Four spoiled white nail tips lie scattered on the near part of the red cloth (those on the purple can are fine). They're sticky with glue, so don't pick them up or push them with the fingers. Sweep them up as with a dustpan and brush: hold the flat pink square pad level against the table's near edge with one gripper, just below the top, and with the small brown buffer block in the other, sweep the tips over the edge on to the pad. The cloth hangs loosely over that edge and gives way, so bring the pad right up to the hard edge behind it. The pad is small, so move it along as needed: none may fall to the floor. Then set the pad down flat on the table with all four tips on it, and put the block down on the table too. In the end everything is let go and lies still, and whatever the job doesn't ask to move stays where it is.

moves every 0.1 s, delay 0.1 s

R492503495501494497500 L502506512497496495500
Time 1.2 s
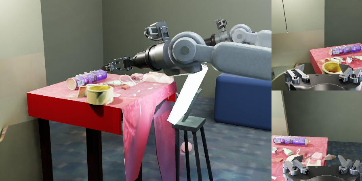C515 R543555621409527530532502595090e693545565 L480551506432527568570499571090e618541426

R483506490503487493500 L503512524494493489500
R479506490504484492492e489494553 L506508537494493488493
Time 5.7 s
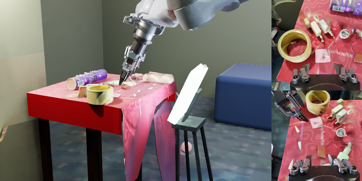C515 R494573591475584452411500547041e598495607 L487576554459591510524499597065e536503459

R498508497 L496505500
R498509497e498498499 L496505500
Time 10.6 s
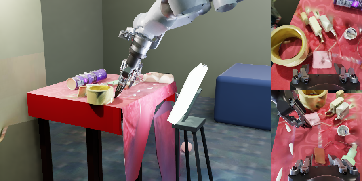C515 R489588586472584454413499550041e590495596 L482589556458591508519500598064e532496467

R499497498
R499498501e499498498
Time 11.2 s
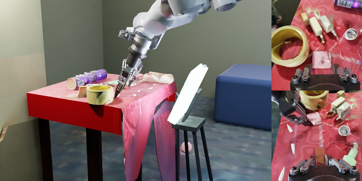C515 R490587585473584453413500550024e590495595 L481589556458590508519500598050e532496467

R500499500500500500487 L502501501500500500487
R500500499500500500487 L502501500500501500487
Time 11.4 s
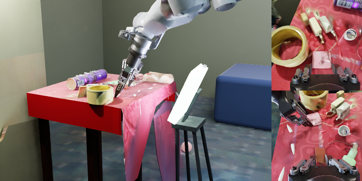C515 R490587585473584453413500550024e590494595 L481589556458590508519500598050e532496467

L502501500
hold
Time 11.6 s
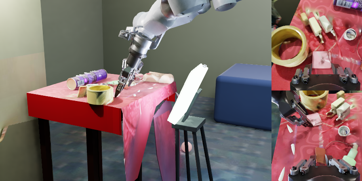C515 R490587585473584453413500550024e590494595 L482589557458590508519500598050e532496467

hold
hold
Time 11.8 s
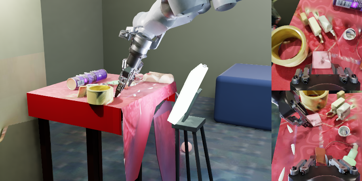C515 R490587585473584453413500550024e590494596 L482589557458590509519500598050e532496467

hold
R501494499 L503493500
R503488498 L505485501
R510490498 L517486506500503500490
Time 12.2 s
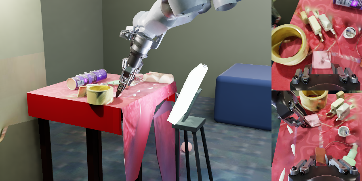C515 R490585586473584454414501551024e592494598 L483589556459591508520500598050e532495466

R516495496 L526490511501506501490
R519499496 L532495511501507501490
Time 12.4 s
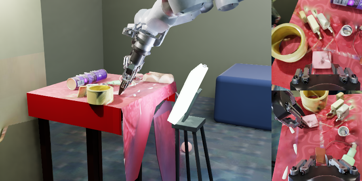C515 R492584586473585454414500551024e596495605 L487586557459591509522500598050e532495465

R519499497 L533498509500506500490
R519498499 L533497510500506500490
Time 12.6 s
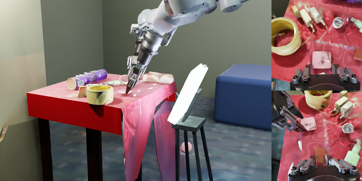C515 R496584586473585454414500551024e601496610 L494586559459591511527500596050e532496465

R520499501 L533497511500507501490
R519499506 L534497512501507501490
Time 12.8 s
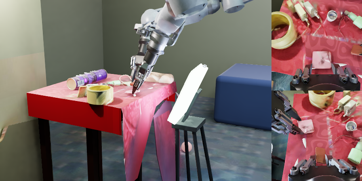C515 R500584587473585454414500550024e605497614 L501586561460591513530500595050e532496465

R518499511 L535497512501507501490
R516500515 L534497512500507501490e498496507
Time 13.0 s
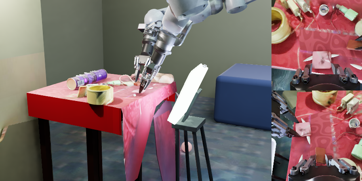C515 R504584589473584454413500550024e609497618 L508586562460591515535500594050e533497465

R516500516 L535497512500507500490e498495509
R516499516 L533496512500507500490
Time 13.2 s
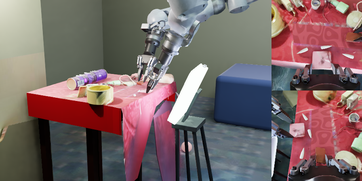C515 R507584592473585454414500550024e612497621 L515587564461591517539500592050e533497466

R516499517 L532496511501506501490
R515501517 L532497515501506501490
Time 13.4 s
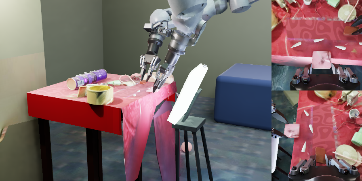C515 R510584596473584454414500550024e615497623 L522586566462591518543500590050e533497468

R515502517 L533500517500506500490
R513502515 L526499516501505501490e499495519
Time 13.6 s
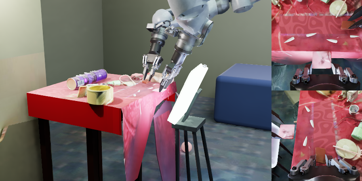C515 R513584600473584454413500550024e618497625 L528587569463591520547500588050e533498470

R507505507 L519502522e501495525
R502508500 L514503529
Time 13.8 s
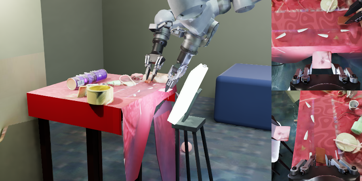C515 R515585603473584454414500550024e620497626 L534588572463591522550499587050e534498475

R500508498 L509502526
R503505499 L507504523
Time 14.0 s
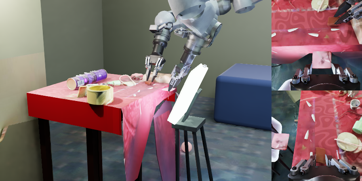C515 R515586602473584453413500550024e620497626 L538588578463590522551499586050e535498480

R505502498 L507505524
R506501498e505496505 L509504525e507498528
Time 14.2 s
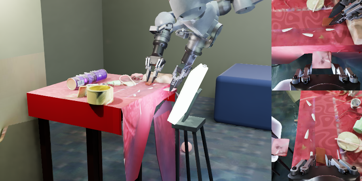C515 R516587602473584453413500550024e620498626 L540590582463590522551499586050e536499485

R504500498e502495504 L503502515e503494519
R508499497 L497498507
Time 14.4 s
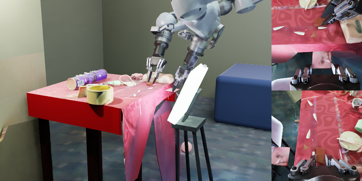C515 R517587601473584453414501550024e621497627 L542591586464591522550499586050e538499489

R510499494 L494497503
R511500492 L496497503
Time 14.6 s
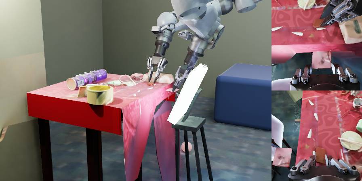C515 R518587601473584453414500550024e622497628 L542591587463590522550500586050e538499491

R508501493 L496497503
R506500495 L497496503e497489505
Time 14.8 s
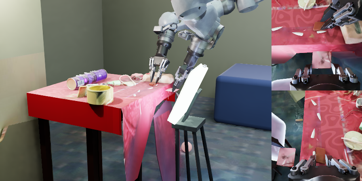C515 R520587600473584453413500550024e625497629 L542591587463590522550500586050e538498491

R506500496 L496496502e496487506
R507500496 L496496502
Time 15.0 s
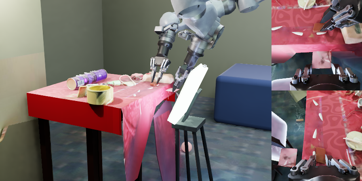C515 R521587599473584453413500550024e626497629 L542591587463590522550499587050e537497492

R507500496
R507500495
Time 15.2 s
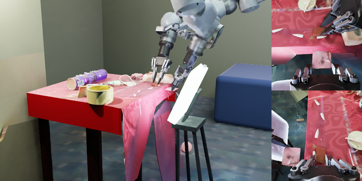C515 R522587598473584453413500550024e627497630 L541590587463590522550500587050e537496492

R506500496
R503499497
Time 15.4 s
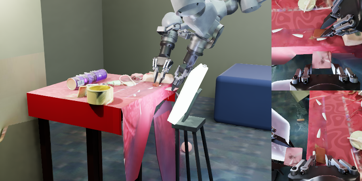C515 R524587598473584453413500550024e628497631 L541590587463590522550500587050e537496492

Le498493503
Le499494503
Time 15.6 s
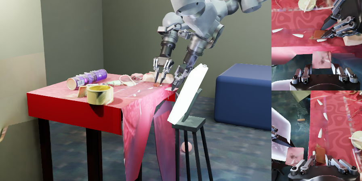C515 R524587597473584453413500550024e629497631 L541591587463590522550500587050e537495492

hold
hold
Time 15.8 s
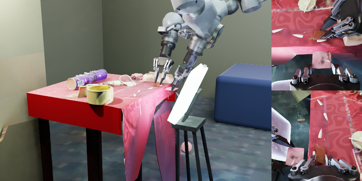C515 R524587597473584453413500550024e629497631 L541590587463590522550500587050e536494493

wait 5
R502500499 L498500502
R504500497 L497499503
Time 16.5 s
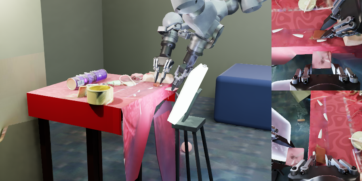C515 R524587597473584453413500550024e629497631 L541590587463590522550500587050e536494493

R505501496 L496499503
R505500496 L496498504
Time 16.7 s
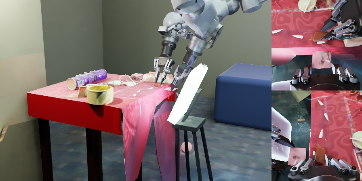C515 R525587597473584453413500550024e630497631 L541590588463590522550500587050e537494493

R505500496 L496499504
R505500496 L496499503
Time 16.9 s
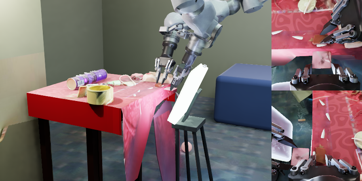C515 R526587596473584453413500550024e631497632 L540590588463590522550500587050e537494493

R507500494 L498499501
R508500494 Le499494504
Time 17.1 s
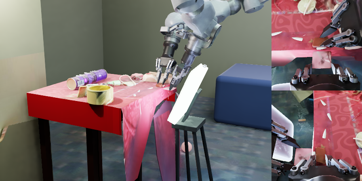C515 R527587595473584453413500550024e632497632 L539590589463590522550500587050e537494494

R509500494 Le499494504
R508500495
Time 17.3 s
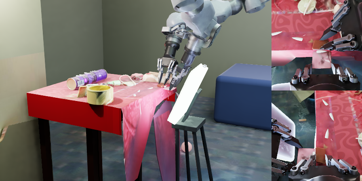C515 R529587594473584453413500550024e634497633 L539590589463590522550499587050e536493494

R507500495
R506500495
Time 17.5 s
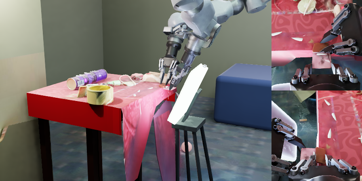C515 R530587593473584453413500550024e635497633 L539590589463590522550500587050e536492494

R507500495
R507500496
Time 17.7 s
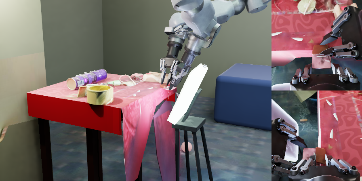C515 R532587592473584453413500550024e636497634 L539590589463590522550500587050e536492494

R505500497
R502499498
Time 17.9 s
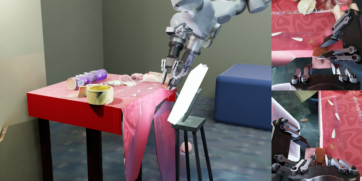C515 R533587592473584453413500550024e637497634 L539590589463590522550500587050e536492494

hold
hold
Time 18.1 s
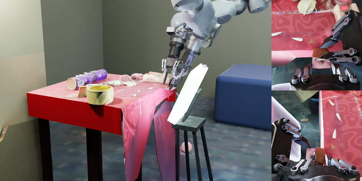C515 R533587592473584453413500550024e638497634 L539590589463590522550500587050e536492494

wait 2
R496495502 L503500499
R492489504 L506501497
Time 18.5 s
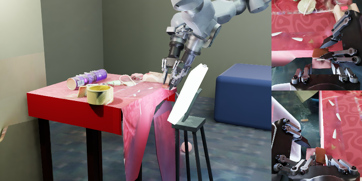C515 R533587592473584453413500550024e637497634 L539590589463590522550499587050e536492494

R478490500 L504501491
R467494494 L499502485
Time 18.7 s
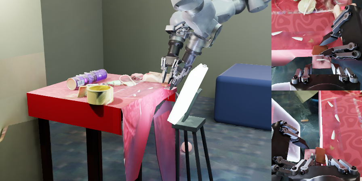C515 R531585592473584453413501550024e635497634 L540590588462590522550499587050e536492494

R463498489 L492502479
R464499492 L489501477
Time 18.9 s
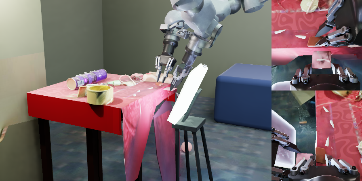C515 R524584589473584453413500550024e629497631 L539590585463590522550499587050e535492491

R467501494 L488500477
R471502495 L490501478
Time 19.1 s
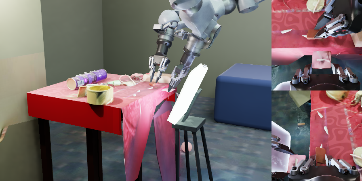C515 R517584587473584453413501550024e623497628 L537590581462590522550499587050e533491487

R482503499 L494501486
R492507502 L495501489
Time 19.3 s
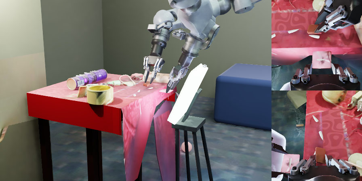C515 R512584585473584453413500550024e618498625 L534590577462590522550500587050e532490483

R499512504 L494500489
R504510499 L493500491
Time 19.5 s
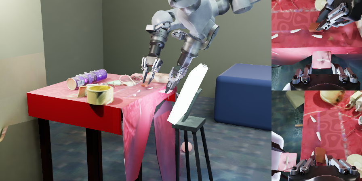C515 R511585586473584453413500550024e616498623 L533590575463590522550499587050e532490481

R509506496 L495500497
R510502495
